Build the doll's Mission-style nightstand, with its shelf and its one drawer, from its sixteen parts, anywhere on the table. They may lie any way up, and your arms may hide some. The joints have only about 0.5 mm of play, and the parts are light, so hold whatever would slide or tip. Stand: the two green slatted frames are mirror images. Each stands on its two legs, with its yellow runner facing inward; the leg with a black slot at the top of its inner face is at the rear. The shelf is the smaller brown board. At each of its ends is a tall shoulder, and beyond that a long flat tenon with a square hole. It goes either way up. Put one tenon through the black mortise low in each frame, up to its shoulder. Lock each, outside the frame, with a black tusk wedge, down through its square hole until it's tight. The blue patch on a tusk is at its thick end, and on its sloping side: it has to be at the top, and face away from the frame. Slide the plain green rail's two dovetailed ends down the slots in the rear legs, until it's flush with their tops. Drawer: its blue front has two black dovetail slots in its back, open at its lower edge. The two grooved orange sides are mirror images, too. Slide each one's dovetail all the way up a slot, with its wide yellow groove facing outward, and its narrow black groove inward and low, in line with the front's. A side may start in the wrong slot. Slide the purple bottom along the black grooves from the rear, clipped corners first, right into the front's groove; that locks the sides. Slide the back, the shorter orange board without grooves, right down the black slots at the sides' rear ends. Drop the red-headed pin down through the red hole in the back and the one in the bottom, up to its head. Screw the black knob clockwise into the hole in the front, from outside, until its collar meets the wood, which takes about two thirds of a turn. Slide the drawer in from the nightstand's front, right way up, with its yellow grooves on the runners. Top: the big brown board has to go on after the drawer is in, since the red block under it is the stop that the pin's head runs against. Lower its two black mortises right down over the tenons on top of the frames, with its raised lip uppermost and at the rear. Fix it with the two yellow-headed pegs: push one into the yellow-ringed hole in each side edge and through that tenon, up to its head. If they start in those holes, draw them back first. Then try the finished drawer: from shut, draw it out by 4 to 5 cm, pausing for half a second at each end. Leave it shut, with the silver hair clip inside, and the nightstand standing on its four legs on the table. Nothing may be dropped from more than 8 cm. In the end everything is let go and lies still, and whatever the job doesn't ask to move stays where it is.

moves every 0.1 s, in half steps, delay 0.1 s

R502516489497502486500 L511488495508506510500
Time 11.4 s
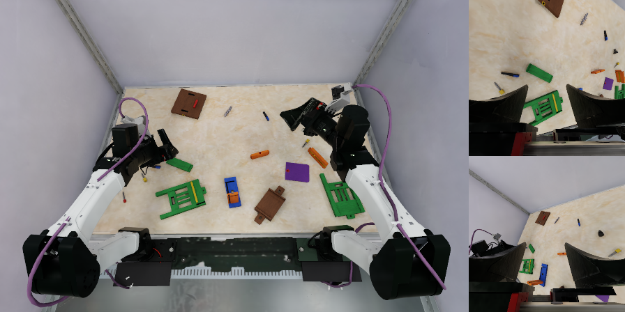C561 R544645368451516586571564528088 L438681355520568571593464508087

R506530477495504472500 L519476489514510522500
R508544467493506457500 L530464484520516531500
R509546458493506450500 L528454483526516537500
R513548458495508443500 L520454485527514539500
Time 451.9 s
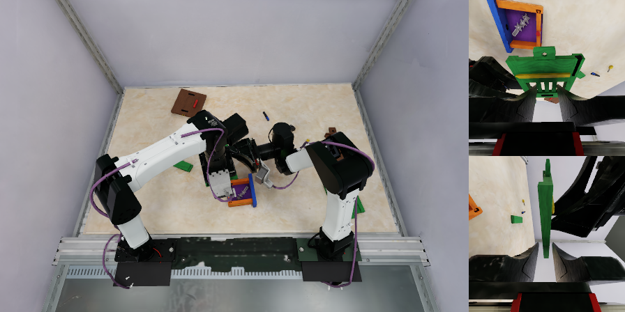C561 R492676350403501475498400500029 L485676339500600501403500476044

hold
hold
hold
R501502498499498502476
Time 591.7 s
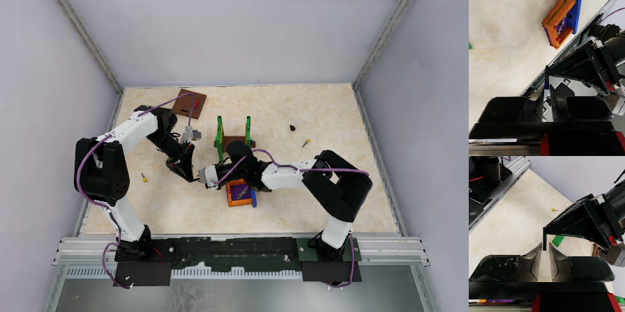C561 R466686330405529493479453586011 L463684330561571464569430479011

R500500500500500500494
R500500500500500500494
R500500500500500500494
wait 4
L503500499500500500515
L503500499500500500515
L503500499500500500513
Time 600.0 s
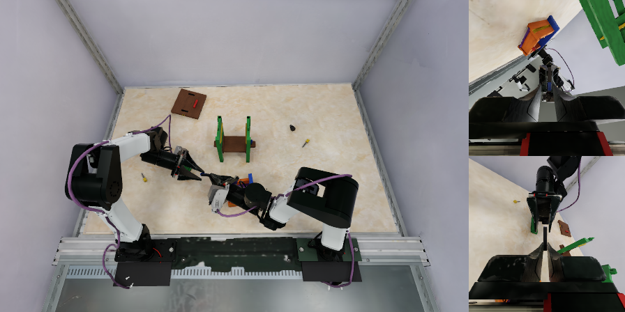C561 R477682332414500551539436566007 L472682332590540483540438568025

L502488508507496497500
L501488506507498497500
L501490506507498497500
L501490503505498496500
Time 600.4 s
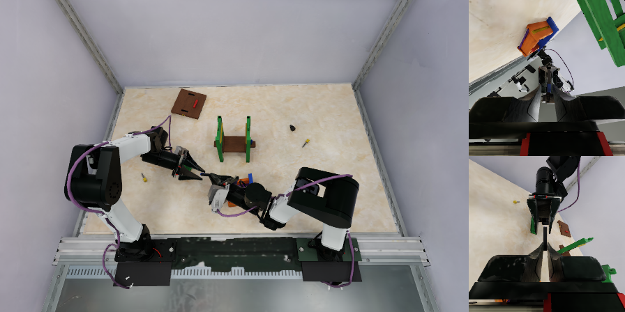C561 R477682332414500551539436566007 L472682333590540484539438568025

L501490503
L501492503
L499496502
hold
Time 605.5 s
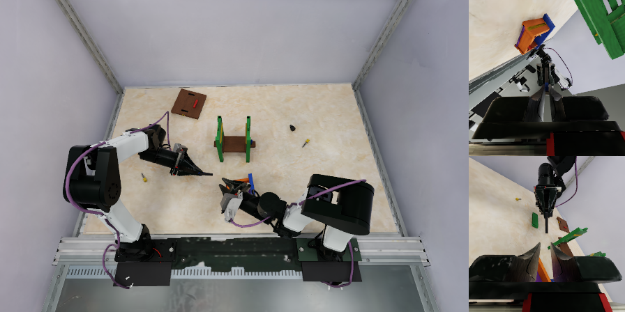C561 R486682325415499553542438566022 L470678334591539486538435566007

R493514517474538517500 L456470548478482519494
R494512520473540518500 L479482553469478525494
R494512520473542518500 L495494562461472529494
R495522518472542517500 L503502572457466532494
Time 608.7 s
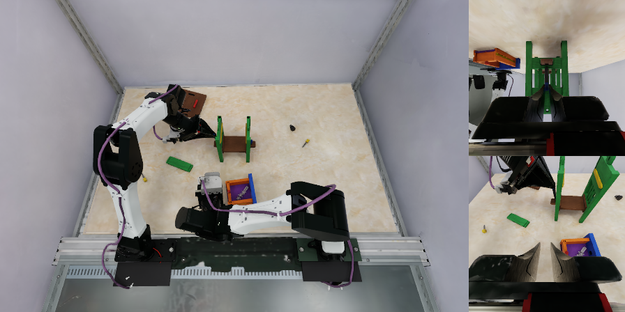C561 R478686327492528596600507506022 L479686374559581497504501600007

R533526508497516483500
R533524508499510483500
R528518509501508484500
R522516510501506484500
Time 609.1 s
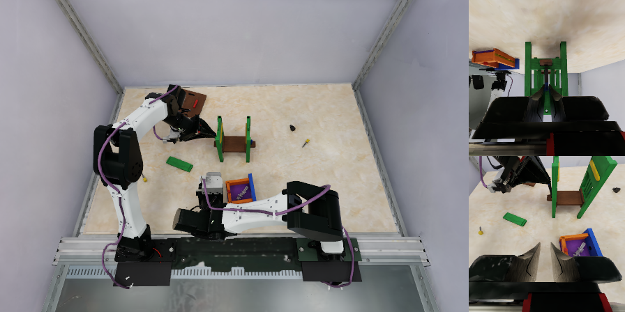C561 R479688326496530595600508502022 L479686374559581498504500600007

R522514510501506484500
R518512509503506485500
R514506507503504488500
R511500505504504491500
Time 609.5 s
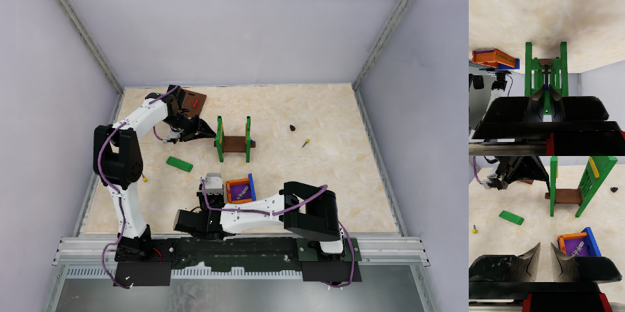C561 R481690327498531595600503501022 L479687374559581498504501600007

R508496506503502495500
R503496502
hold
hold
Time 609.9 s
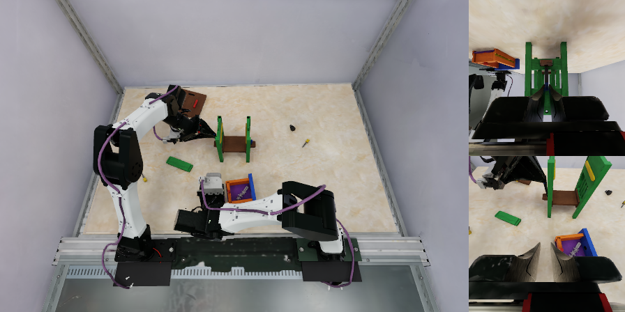C561 R482690327500530596600501500022 L479687374559581498504501600007

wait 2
L501500498501500503494
L504500498500502507494
L506502499501502510494
L510502499502502511494
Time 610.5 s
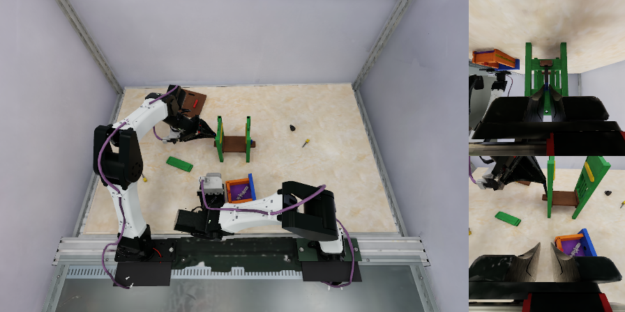C561 R482690327500529596600501500022 L479687374558582498503500600007

L511498502502502508494
L511494502501500506494
L507492504
L506490506
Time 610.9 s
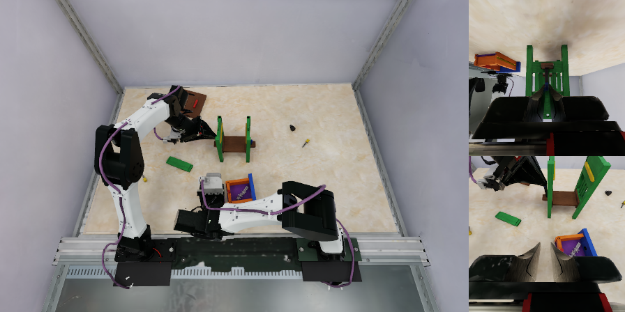C561 R482690327500529596600501500022 L479688373555583497504500600007

L506490506
L506490506
L505492503
L504496501
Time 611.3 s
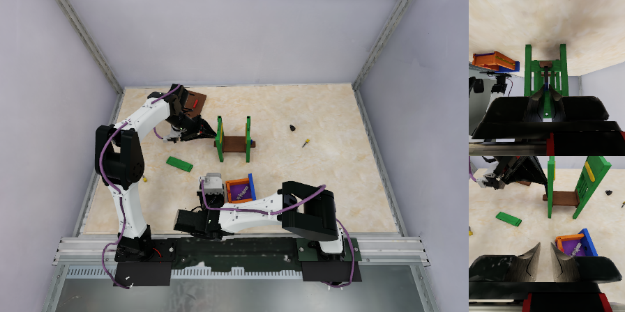C561 R481690327500529596600501500022 L480687374555584498504499600007

hold
hold
hold
hold
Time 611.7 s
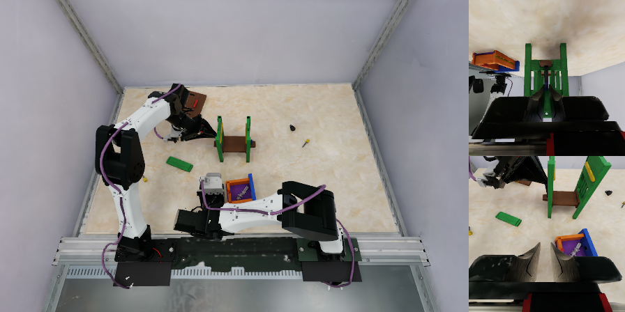C561 R482690327500529596600501500022 L480687374554584498504500600007

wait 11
L500506500
L503512499499502502494
L503516499497502501494
L501522498494502501494
L501516498
L500506500
hold
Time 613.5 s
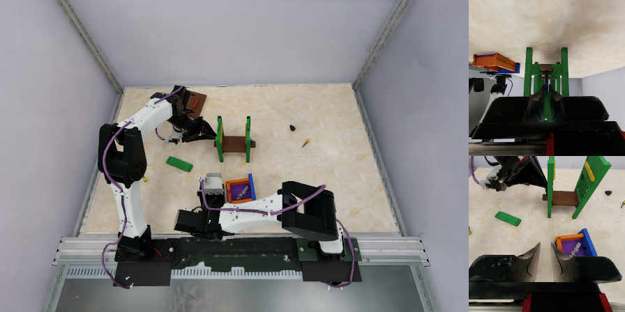C561 R482690327500529596600501500022 L480690374554584495504503600007

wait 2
L501500498504502505494
L503504499505502511494
L506508499506504516494
L504508501507504519494
L500514500504502515494
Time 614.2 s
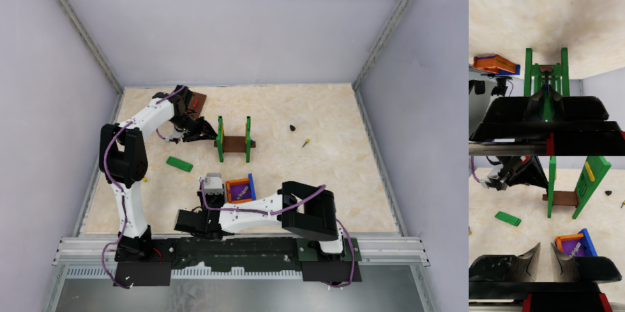C561 R482690327500529596600501500022 L482690374550587497506500600007

L497520501503500509494
L496526499
L496532499
L494532498498498506516
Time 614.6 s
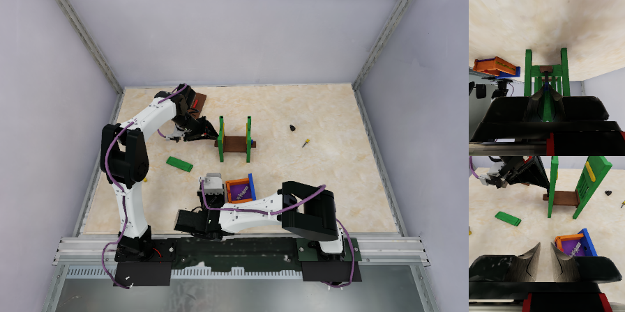C561 R482690327500529596600501500022 L482691374548588497507499600007

L494530498499498504516
L495528497498498503514
L493524496
L494524494
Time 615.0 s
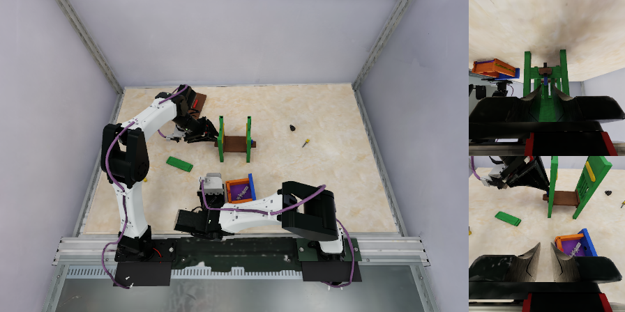C561 R482690327500529596600501500022 L482692375547588498507499600022

L494522494
L494520494
L487510498
L480502501
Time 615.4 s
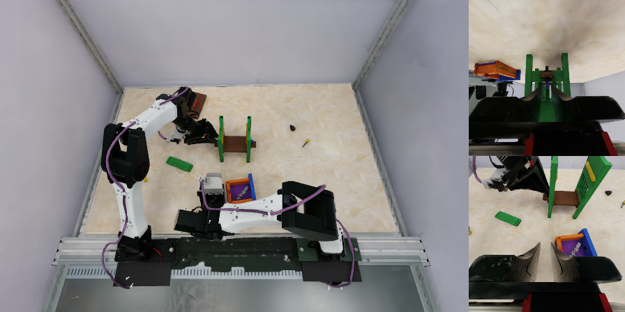C561 R482690327500529596600501500022 L481694373546589497507500600022

L476496503
L474492502
L470490502
L468490500
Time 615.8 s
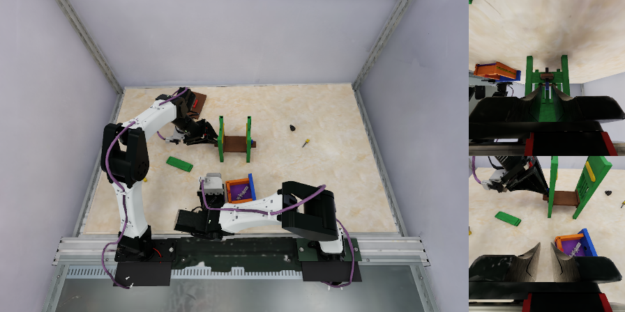C561 R482690327500529596600501500022 L480694374546589497505500600022

L471486500
L476486496
L483486493
L488486492
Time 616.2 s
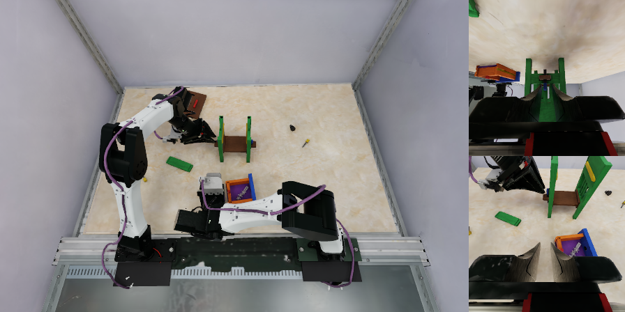C561 R482690327500529596600501500022 L478694375546589498505500600022

L488486492
L488486492
L490486493
L495486497
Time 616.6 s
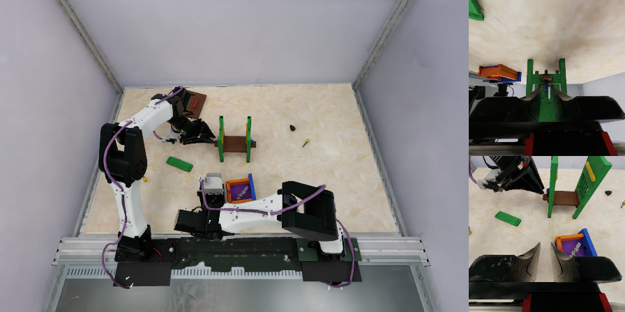C561 R482690327500529596600501500022 L476695374546589496506501600022

L498486499
L502486501
L503486502
L502486504
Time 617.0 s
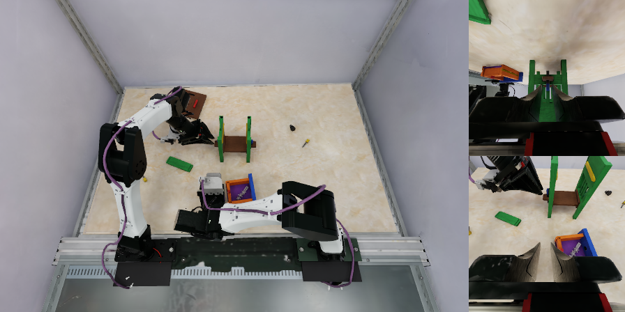C561 R482690327500529596600501500022 L476695374545589496506502600022

L502486504
L502490504
L502496504
hold
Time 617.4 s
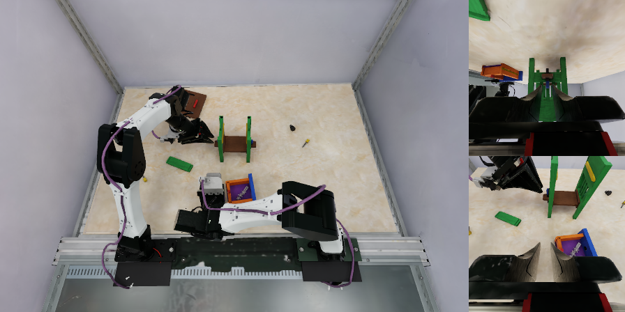C561 R482690327500529596600501500022 L476693374546589497506500600022

hold
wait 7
L509488501506502509478
L516478501513504516478
L520474499519506525487
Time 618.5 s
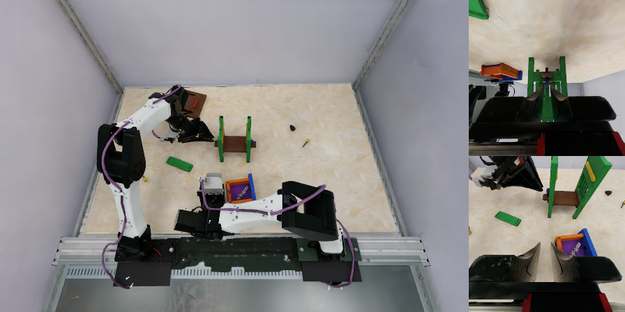C561 R482690327500529596600501500022 L476692375545589499507498600000

L522474496524508533500
L519478496523506534500
L512484501523504534500
L501492503517500528500
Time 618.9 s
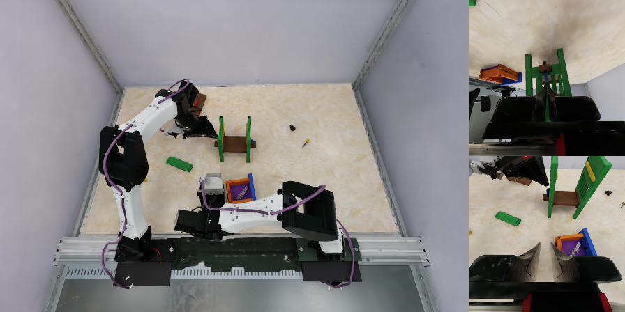C561 R482690327500529596600501500022 L482688374536593506514489598000

L494502501515498527500
L496504502515498524500
L496502502513498521500
L496502499509498516500
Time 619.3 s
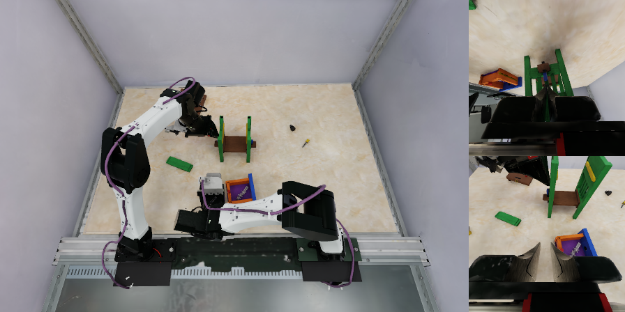C561 R482690327500529596600501500022 L482689374527596510516485598000

L494500501507498512500
L494500501506498509500
L496500499504498508500
L496500499504498508500
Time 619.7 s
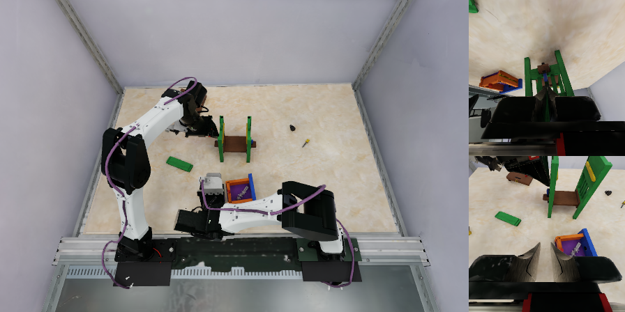C561 R482690327500529596600501500022 L482689374525596511517485597000

L498498499504498505500
hold
hold
L496506499
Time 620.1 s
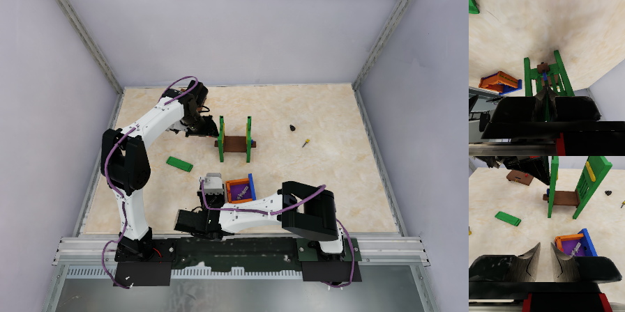C561 R482690327500529596600501500022 L482688374523596513517483597000

L498510499
L499510497
L500508500
L500504500
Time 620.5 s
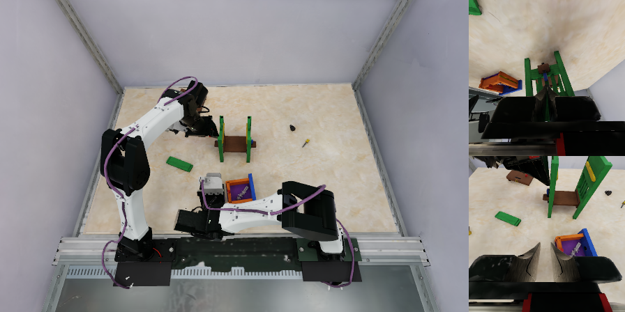C561 R482690327500529596600501500022 L482688374523597513516483597000

hold
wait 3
L500506500
L500510500
L500514500
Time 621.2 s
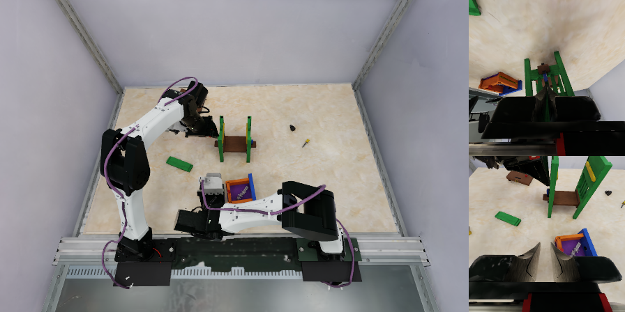C561 R482690327500529596600501500022 L482689374523596513516483597000

L501514503502500501500
L501514503
L501514503
L501512503
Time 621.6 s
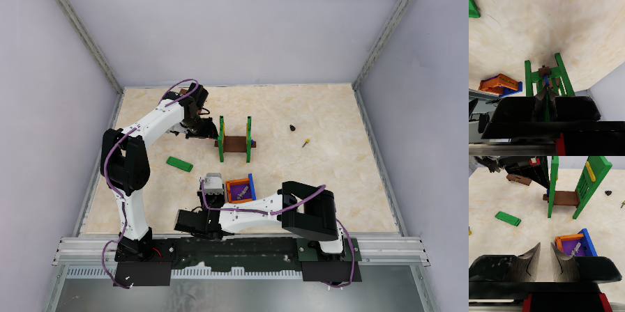C561 R482690327500529596600501500022 L482691374523596513516483597000

L501512503
L501512503
L501512503
L501512503
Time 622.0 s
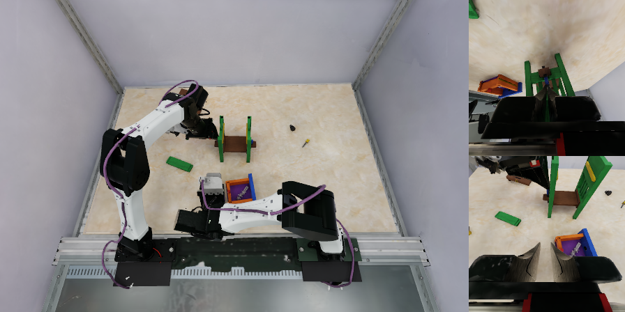C561 R482690327500529596600501500022 L482691374523596514516482597000

L501512503
L501512503
L501512503
L499512502
L499512502
L499510502
L499510502
L499510502
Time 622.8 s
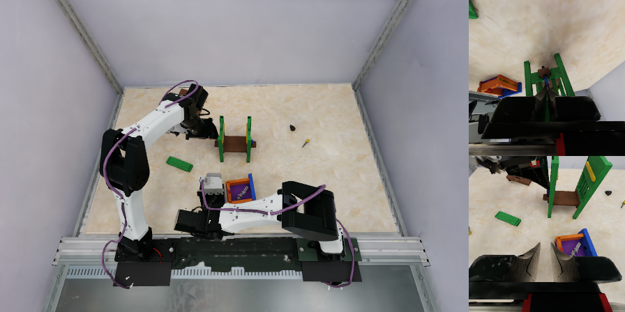C561 R482690327500529596600501500022 L482691374523596514516482597000

L499510502
L499510502
L500494500
L498480499
L498480499
L498480499
L498480499
L498480499
L501482498
L502486497
L503494495
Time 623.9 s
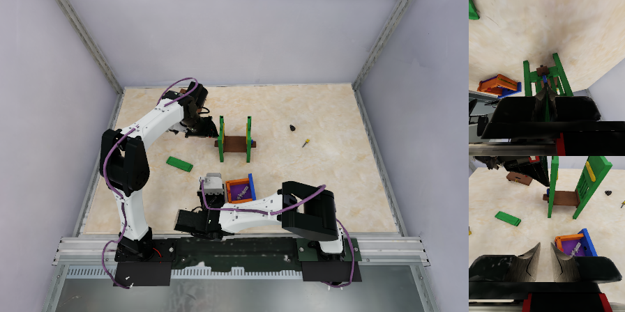C561 R482690327500529596600501500022 L481689375522596515516481597000

L503498495
L502500497
hold
hold
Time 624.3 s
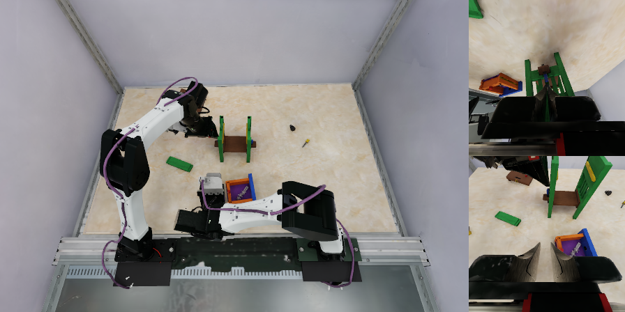C561 R482690327500529596600501500022 L481689374521597514516483597000

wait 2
L503504502
L503510502498500499500
L505514503
L505518503
L505514503
L505512503
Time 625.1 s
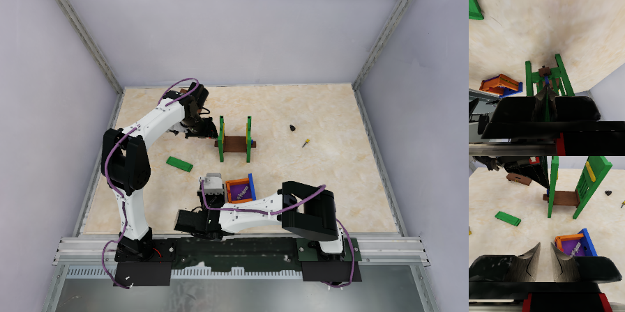C561 R482690327500529596600501500022 L481691374521597512517484597000

L505512503
L505514503
L504518501
L504520498
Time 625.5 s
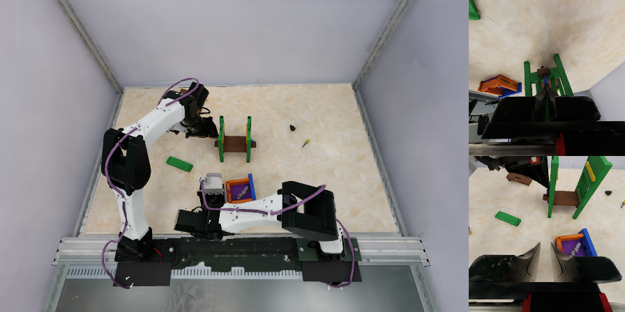C561 R482690327500529596600501500022 L481690375521597514516483597000

L502520497
L502520494
L502520494
L500518493
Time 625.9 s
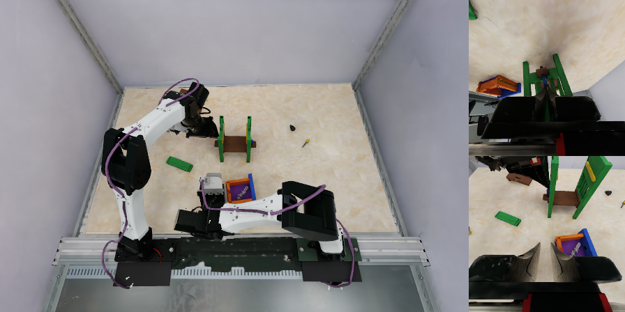C561 R482690327500529596600501500022 L482691375522597514516482597000

L500518493
L500516493
L499514494
L499514494
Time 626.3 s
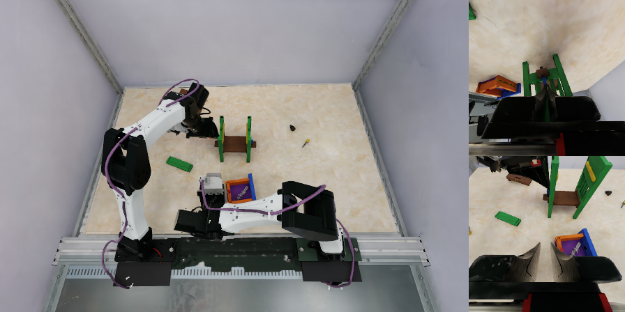C561 R482690327500529596600501500022 L482691375522596515516481597000

L499514494
L499514494
L499514494
L499514494
L499514494
L499514494
L499514494
L497506493
L496498492
L496490492
L494482491
L483482493
L474482495
L471482497
L473482494
L470482494
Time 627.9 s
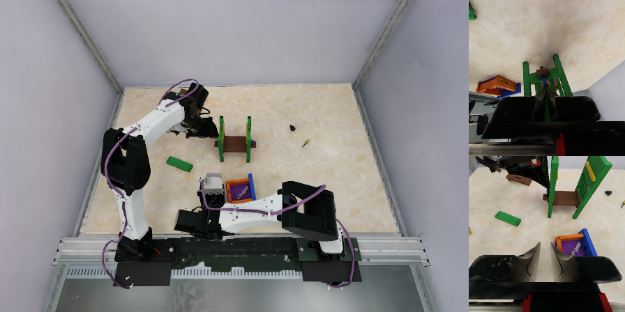C561 R482690327500529596600501500022 L481691375522596514515483597000

L467482495
L467482495
L465480495
L470478494
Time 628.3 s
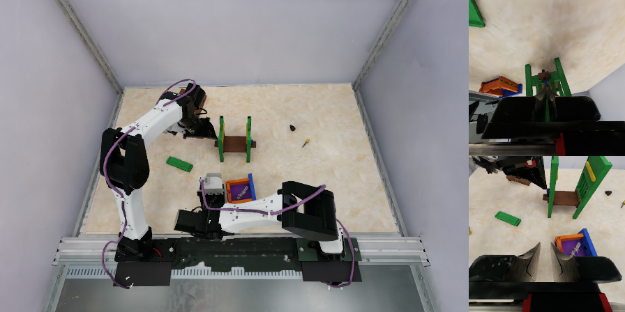C561 R482690327500529596600501500022 L478692375522597512515484598000

L476474493
L483472493
L484470494
L486470496
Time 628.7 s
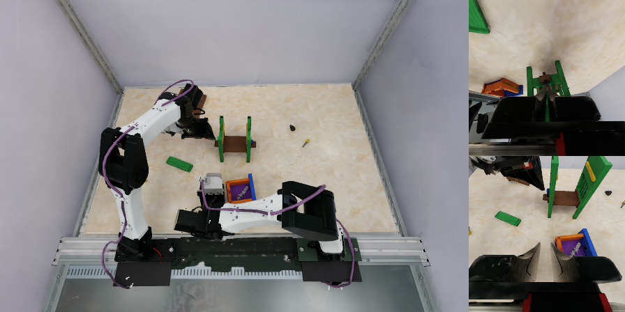C561 R482690327500529596600501500022 L477693375521597512515485598000

L486470496
L488472497
L491476496
L497486498
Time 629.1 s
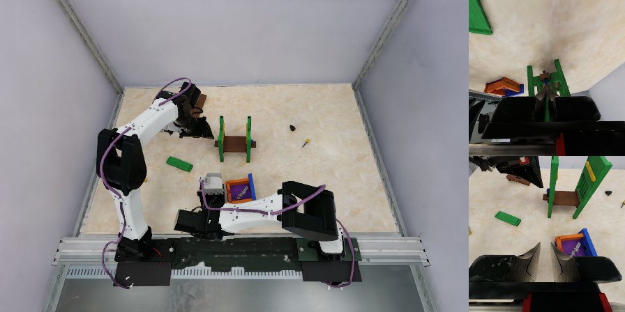C561 R482690327500529596600501500022 L476690375522597513516483597000

hold
L500506500
L502506501
L501506503
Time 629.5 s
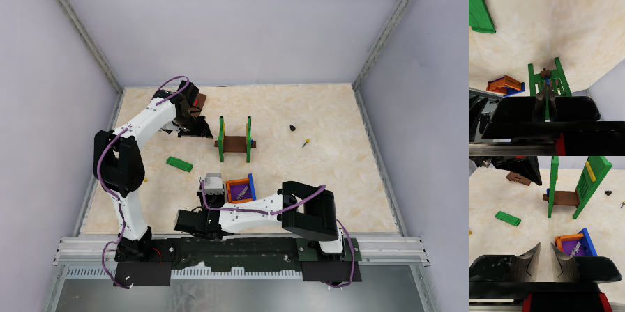C561 R482690327500529596600501500022 L475688374522597513517483597000

L501506503
L501506503
L501504503
L501504503
L501506503
L501504503
R512482489 L502484501
R523464477 L502462501
R547464459 L504450501
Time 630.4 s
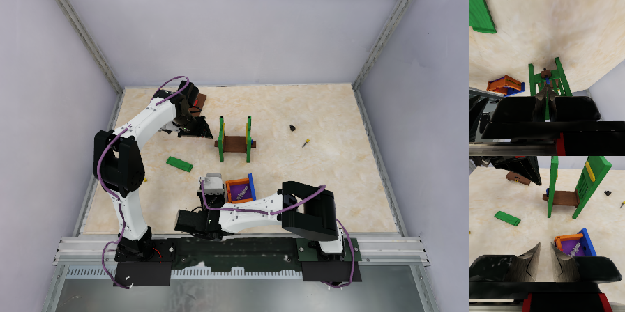C561 R483690327501530596600499499022 L475687374522597513517483597000

R560462444 L506444502502500501500
R562470440501498506500 L505456496
R574488439 L503460492
R581500444 L500458493498500503500
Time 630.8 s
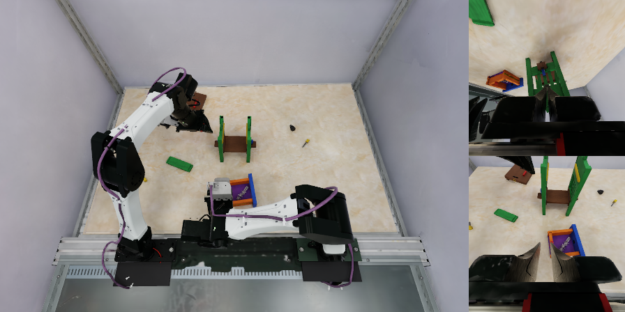C561 R491685319499531595600501501022 L475680375523596515517481597000

R569502455 L502462494
R546496471 L505460496503502509500
R527490489 L509460494504502515500
R514488497 L512456493507504519500
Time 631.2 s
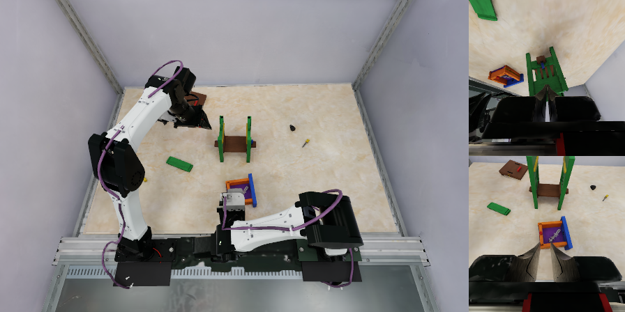C561 R498687313500531595600500500022 L475673375522596515517481597000

R508488498 L513454494508504520500
R507490497 L510452492513506528500
R506490499 L509452494517506536500
R504490498 L510454492520506542500
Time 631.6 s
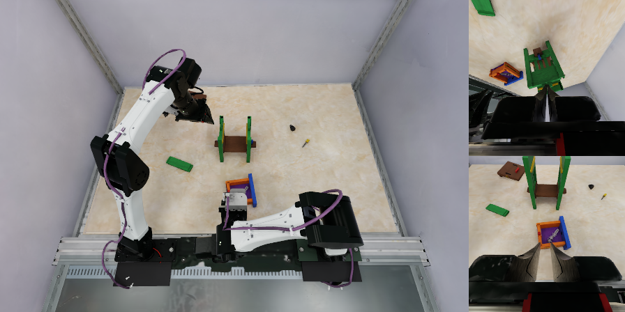C561 R499686313501531595600501499022 L479664375516596521523475594000

R501490498 L510460492522506543500
R501494498 L504472493522504546500
R500496500 L498480496522504546500
R499496502 L497484501525502548500
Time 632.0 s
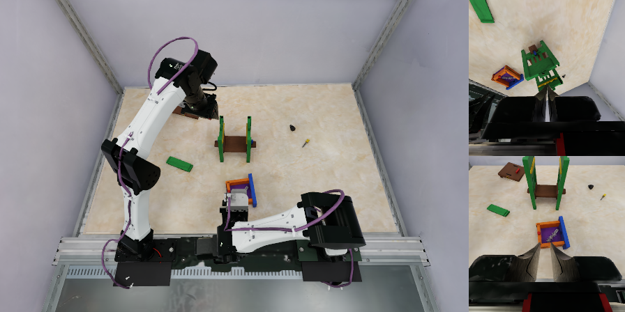C561 R499686313500531595600502499022 L483657374504595530533470590000

L498484503528504545500
L499484504532504546500
L499484504534504542500
L501484510536504543500
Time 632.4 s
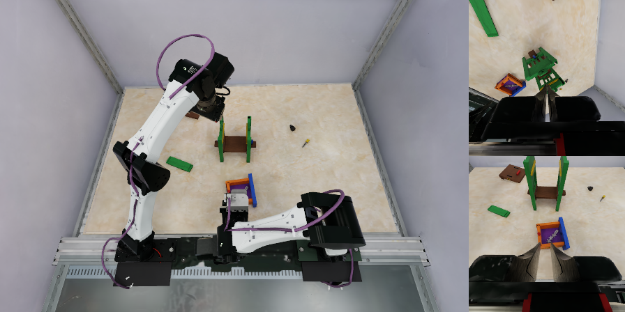C561 R499685313500529596600502500022 L486655372490591541543467584000

L501488513533504544500
L503486517535504545500
L505492518533506548500
L506496516533506548500
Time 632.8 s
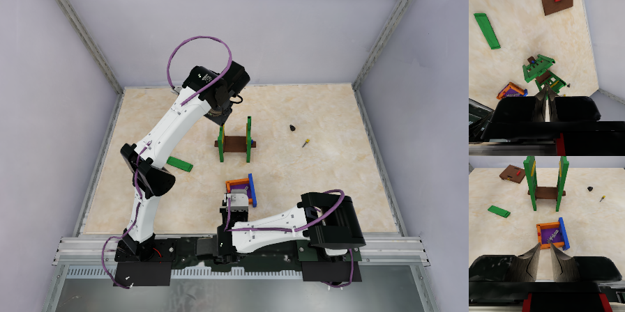C561 R499685313500529596600502500022 L489655372476581553553465577000

L503496514534508547500
L501498513536508546500
L500502514538508544500
L503490517540508537500
